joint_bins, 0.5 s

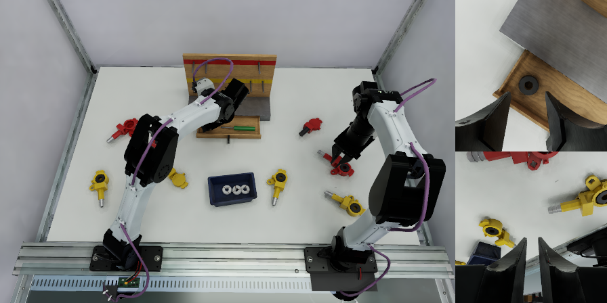R joints -6 94 77 -74 -1 42, 261 -307 125, -1 1 -100, -75 -67 0, 14. L joints -36 129 106 -49 -41 -63, 447 89 61, 57 40 -72, 55 -83 -2, 44. Camera -174 16 938, 50 0 -87, 1 -100 0

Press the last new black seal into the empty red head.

128 128 128 128 128 128 36 128 128 128 129 127 128 124
